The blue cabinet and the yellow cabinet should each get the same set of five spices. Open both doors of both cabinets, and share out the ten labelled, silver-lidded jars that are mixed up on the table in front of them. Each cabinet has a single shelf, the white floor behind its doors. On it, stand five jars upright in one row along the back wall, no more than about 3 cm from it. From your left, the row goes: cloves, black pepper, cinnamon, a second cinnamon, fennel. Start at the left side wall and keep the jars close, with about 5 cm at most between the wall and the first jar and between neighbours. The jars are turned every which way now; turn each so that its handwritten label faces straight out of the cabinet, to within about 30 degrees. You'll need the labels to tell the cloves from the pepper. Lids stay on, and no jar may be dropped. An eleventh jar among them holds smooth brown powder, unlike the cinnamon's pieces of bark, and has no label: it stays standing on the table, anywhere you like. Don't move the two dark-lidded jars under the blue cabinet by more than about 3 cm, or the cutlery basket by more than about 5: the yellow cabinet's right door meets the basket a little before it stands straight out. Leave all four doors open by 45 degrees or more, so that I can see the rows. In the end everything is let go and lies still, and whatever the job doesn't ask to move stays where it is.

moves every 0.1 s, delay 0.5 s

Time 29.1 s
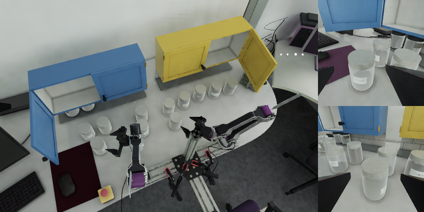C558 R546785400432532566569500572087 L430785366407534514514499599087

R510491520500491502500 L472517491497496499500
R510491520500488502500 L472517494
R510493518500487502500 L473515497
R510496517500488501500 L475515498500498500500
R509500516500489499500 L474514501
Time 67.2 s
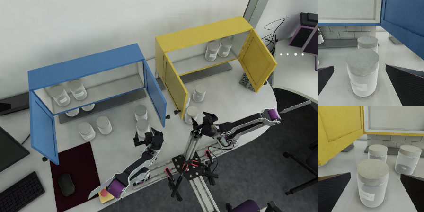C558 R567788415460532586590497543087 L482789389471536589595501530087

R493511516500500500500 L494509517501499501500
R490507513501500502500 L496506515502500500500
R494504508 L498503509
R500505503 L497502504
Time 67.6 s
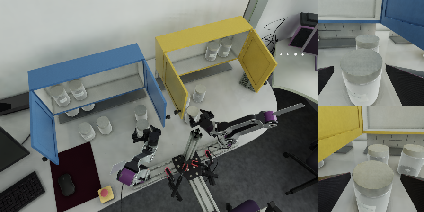C558 R562792422459532585590499544087 L479793397473536589596500529087

R501502501500500499460 L498500501500499501460
R501501501500500500460 L499499501500499501460
R501501501500500500460 L499498501500500500460
R501500500500500500460 L499498501501500500460
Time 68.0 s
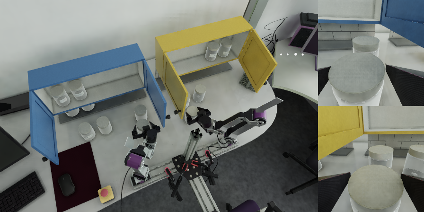C558 R559794427458530586590500544087 L479795402474534590596499528087

R501500500500500500460 L499498501501500500460
hold
hold
hold
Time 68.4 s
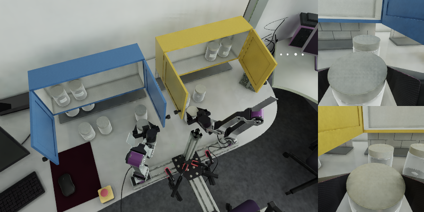C558 R559795427457530585590500544077 L478795402473534590596500529075

hold
R500480503501500503490 L493484502502498499490
R499460506502501506490 L485468504504496499490
R502435512503500507490 L466457509505492499490
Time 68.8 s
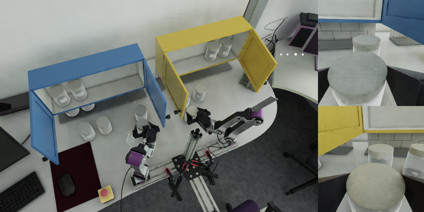C558 R559795427458530585590500544077 L478795403473534590596500529075

R505423516503498506490 L452455512505489499490
R505422529502498505490 L440457514502487500490
R501428538501496502490 L438458516501487500490
R492445552500496500490 L439456521502487500490
R483458560500496501490 L442457526502488500490
R475474567500495500490 L445460531501489500490
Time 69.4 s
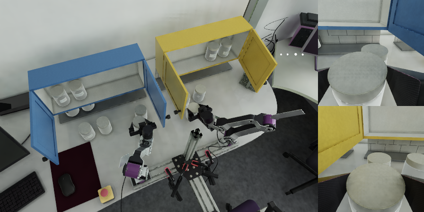C558 R561780430456532584588498547077 L468785405466534588593500536075

R470481569500494500490 L446462535500489500490
R469485571500494501490 L447462538500489500490
R468485571501494501490 L447463540500488500490
R466487570501495501490 L448472544500490500490
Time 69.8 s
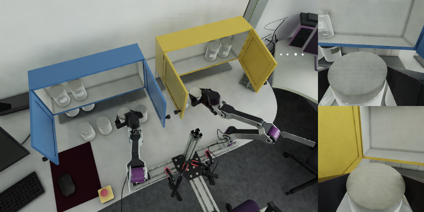C558 R559761444449531580584499554077 L448772411454533583587499549075

R462490568501496501490 L450481548500492499490
R460497559 L457497549499496499490
R459502552 L463506549498499499490
R464504543 L469511544
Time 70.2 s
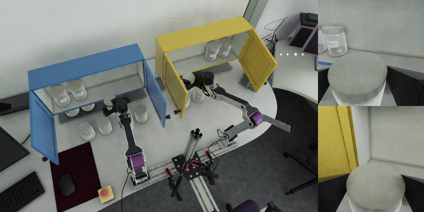C558 R547753472440531574578500563077 L426756426441533574578500562075

R467502538 L472510540
R473502531 L477509533
R477504527500500501490 L481510528
R485509515 L489514516
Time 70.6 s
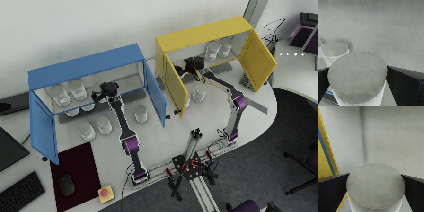C558 R534753495438531572576500566077 L410751444437533570574499567075

R492511506 L495517507
R496506500 L499510502
R497502499 L500503501
R497501498 L501502500
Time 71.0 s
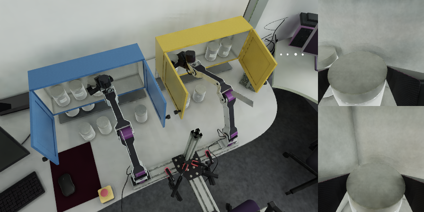C558 R525755508438531572575500566077 L402754457437534570574499567075

R497500498
R497500498
R497500498
R498500498
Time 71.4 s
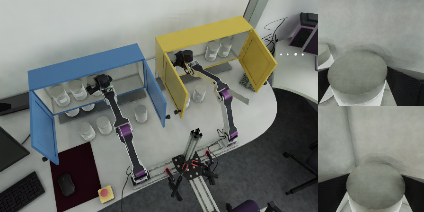C558 R524758510438531572575500566077 L400758459437534570574500567075

R498500499
hold
hold
R501492499500500500514 L502494500500501500514
R502485498501500501512 L503487499500501500513
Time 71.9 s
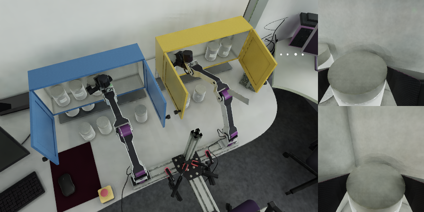C558 R523758510438531572576500566077 L400758459437534570574500567075

R508483493501500500510 L508484494500501500512
R514481488500500500500 L512482490499500500500
R524486477 L521486480
R531492469500500499500 L530493473
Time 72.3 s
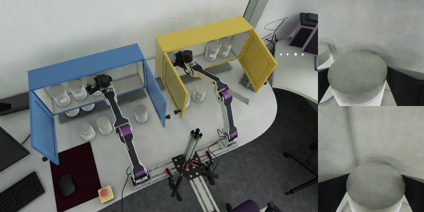C558 R523758510438531572576500565077 L400758459437534570574499567076

R533504461499501498500 L533501466499499499500
R530511456499502499500 L532504463500498499500
R527524448499504499500 L530517457499493499500
R525533441499506499500 L528527453499489500500
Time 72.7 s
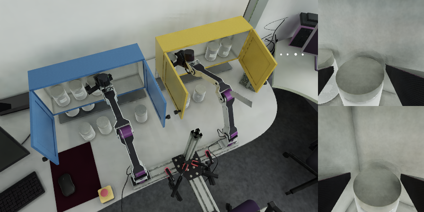C558 R526752504437531571575501566087 L404752455437534570574500567087

R525538438499506499500 L529535452498488500500
R526537439500505499500 L528538451498487499500
R526536440500505499500 L527537450499487499500
R525535440499506499500 L527536451499487500500
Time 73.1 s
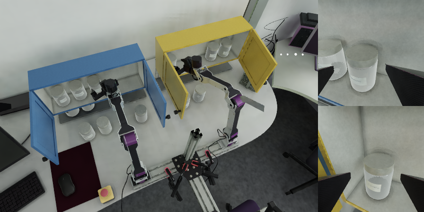C558 R537755488440532573577501564087 L414754442434535566570499571087

R525534442500506499500 L525535452498487500500
R525533444500505499500 L524534453498487500500
R522529453500504500500 L519529460498489500500
R520523461500504500500 L516525466498491500500
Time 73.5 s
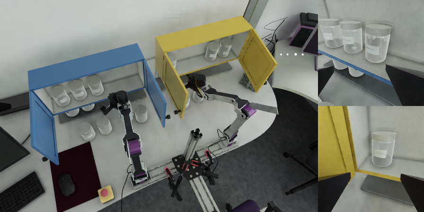C558 R545769465446532578582500557087 L423768423422535552555499583087

R516515476501504500500 L511518475498494500500
R512510485501503500500 L507513482497496500500
R507505494 L503506490498497500500
R503502498 L502502495
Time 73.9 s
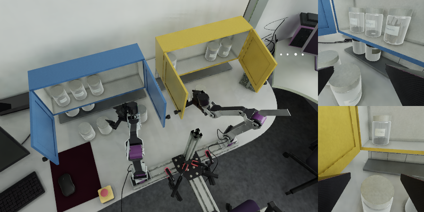C558 R552780447453533582587500550087 L430778407414535538540498592087

L501501498
hold
hold
hold
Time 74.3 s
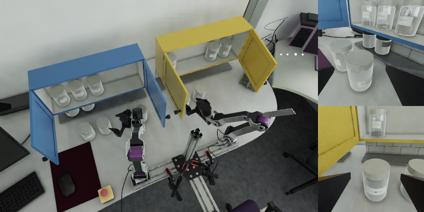C558 R558785438457532584589500545087 L433784398411535530531498595087

hold
hold
hold
R497506513499501499500 L486508500498500501500
R493513526499502498500 L471517500496499502500
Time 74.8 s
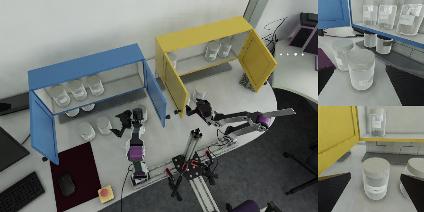C558 R558786438457532584589500545087 L433785398411535529531499595087

R488519533499502497500 L462521502498497503500
R485519532 L463522504500498503500
R483518531500500499500 L466519509502499503500
R483516530 L467517510502499504500
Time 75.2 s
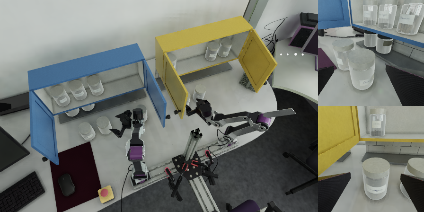C558 R558785438457532585589501545087 L433785398411535530532500595087

R485514524501500500500 L474513511502500504500
R487509518 L480509511503500503500
R492505510 L489505506
R496502505 L494502502
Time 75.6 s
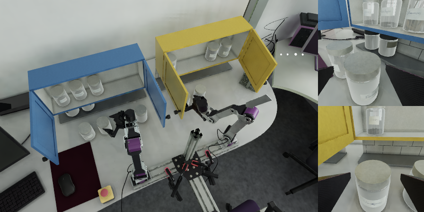C558 R553791451459531585590500544087 L420791401409530529531502595087

R498500502500499501460 L497500501501500500460
R499499502500499501460 L497499501501500500460
R500500502500500500460 L497499501501500500460
R499500501500500500460 L498499501501500500460
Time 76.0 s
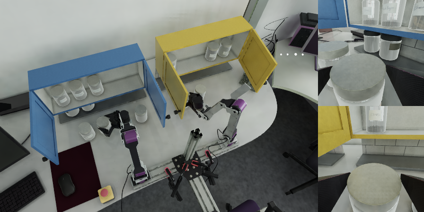C558 R549794457459531586590500544087 L413794404408526530531501595087

R499500501500500500460 L499499501501500501460
hold
hold
hold
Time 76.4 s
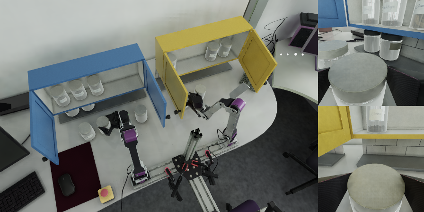C558 R549794458458531585590500544077 L412795405408526530531500595074

hold
hold
R501483505502500501490 L503486503500503500490
R502467509503501503490 L507473506501505500490
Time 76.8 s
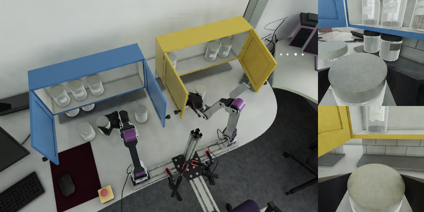C558 R548794458458531585590500544077 L412795405408526530531500595074

R505447522504502504490 L516465515502514501490
R506434532504501504490 L525464524502522501490
R511429540504502503490 L532463531502527501490
R514429542504502503490 L534459534503529501490
R523437544503502502490 L534457535503530501490
R531444544503503502490 L532455535503530501490
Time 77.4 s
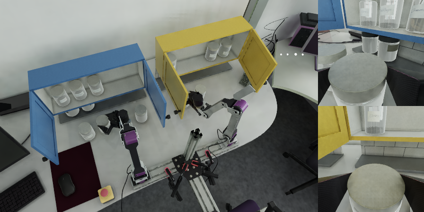C558 R550788461458532585590499544077 L414789407411527538540501592074

R543456544502505501490 L532456535503530501490
R548465542501505501490 L532456535504530502490
R553475540501505500490 L531458535503530502490
R553481537501505500490 L531460535502530501490
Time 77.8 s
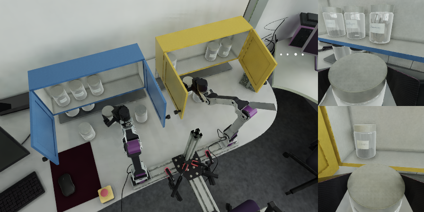C558 R554770474459532586590500543077 L425779419430527566569501573074

R543486533501504500490 L531462535501529501490
R531488531 L530464535501528501490
R510492535 L525475541501522500490
R495496540 L519484546500516500490
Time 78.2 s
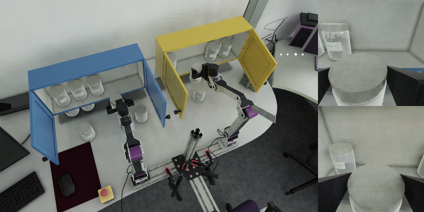C558 R573755491463531587592500539077 L441765434471526592595500530074

R484499544 L510497553499509500490
R477502544500499501490 L506505557499504499490
R477502542 L501508554
R480500539 L501509548
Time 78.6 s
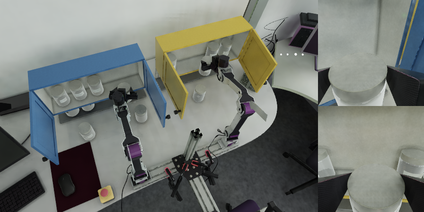C558 R585752501466532589593500535077 L453753446504526597600500496074

R485501532 L501508540
R487503526 L501509534499500500490
R491507514 L502512520
R495509506 L503514509
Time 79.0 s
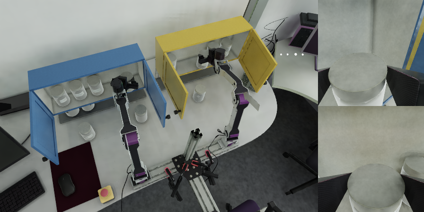C558 R580754519466532588593500536077 L455752467514526596599499486074

R497504501 L503508503
R497502499 L503503501
R497501499 L503502500
R498501499 L503501500
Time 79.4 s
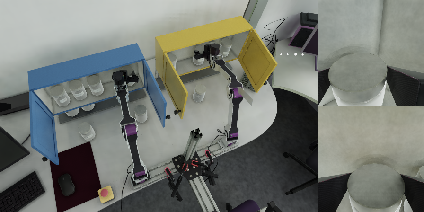C558 R577757529466532588593500536077 L455756479514527595599499486074

R498500498 L503501501
R498500498 L503501501
R498501499 L503501500
R498501499 L503501500
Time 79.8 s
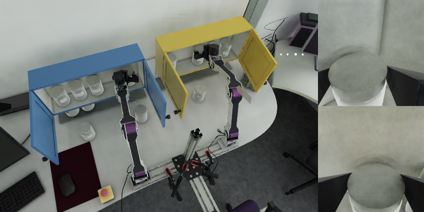C558 R577757530466531589593500536077 L455757480514527595599499486074

hold
hold
hold
hold
R500494499500500500514 L499492498501500500515
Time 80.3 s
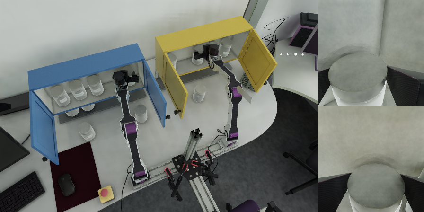C558 R577757530466530589593500536077 L455757480514527595599500486074

R500487498500500500511 L497485496501499500515
R504484493500500500510 L496481487500499500513
R508480490 L494482479
R515483479 L491486464
R519489470 L486494452
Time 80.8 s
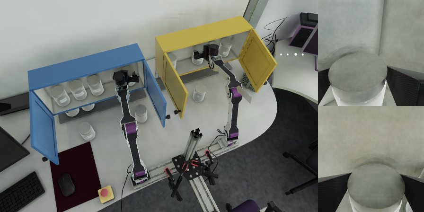C558 R576757530466530589593500536078 L455757480514526595599499486075

R524495464500499498500 L478503444498495500500
R525497463500497498500 L472507442499491501500
R523506466499490498500 L465515439498488501500
R520514469498484498500 L460521436498485501500
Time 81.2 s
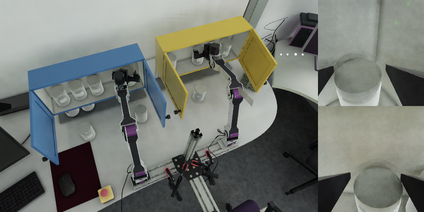C558 R576752525465531588593501537087 L456751473515526595599499485087

R520520470498479497500 L458523435498484500500
R518525469497476496500 L460524435498485500500
R517526469497476496500 L461523435498485500500
R515525471497475496500 L461524435498485500500
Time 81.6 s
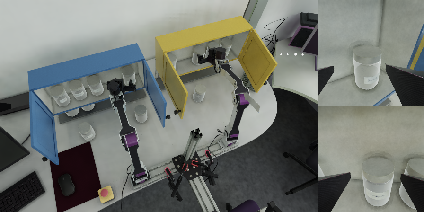C558 R582752513460532586591501543087 L448754456508528596600498492087

R514526472497476495500 L462523435498485500500
R514526474497477495500 L461524435497485500500
R512522476498479496500 L462524435498485500500
R511521478497481496500 L462524435498484500500
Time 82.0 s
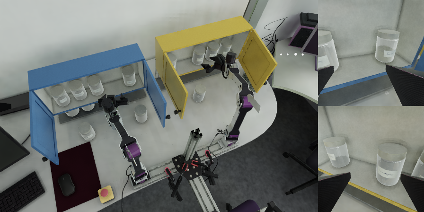C558 R586760498432537564568497574087 L431764430488531594599498513087

R511521478497482496500 L464526436497485499500
R511521478496482496500 L465527438497485498500
R511519479497483496500 L470523447498487499500
R510517480497485497500 L475520456499490499500
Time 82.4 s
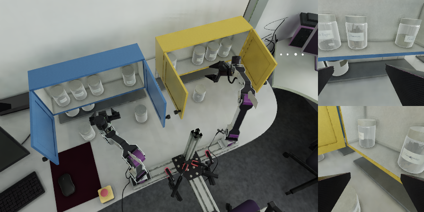C558 R588770485417544535537495593087 L417773407471533590595499531087

R508511485497489498500 L484515471499494499500
R506508489497493498500 L490511481499496499500
R505503496499497499500 L495506491
R504501500 L497504495
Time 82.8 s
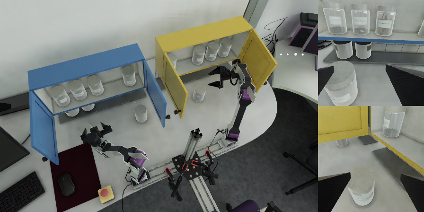C558 R590778474414550510509497600087 L404781386456535583588499548087

R504500502 L499503497
R504500502 L499502497
R504500502 L499502497
R504500502 L499502497
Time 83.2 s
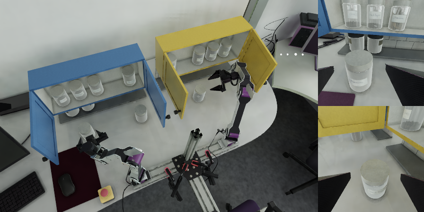C558 R591782469414551497497501600087 L400785379452536580585499552087

R503499501 L499501498
hold
hold
hold
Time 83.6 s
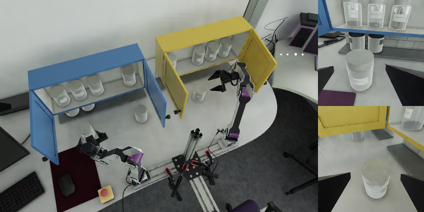C558 R591782469414551497497501600087 L399785378452536580585499552087

hold
R488508497499500504500 L494506512
R475516493497499508500 L488512525502501500500
R470524491496499510500 L484516533503502501500
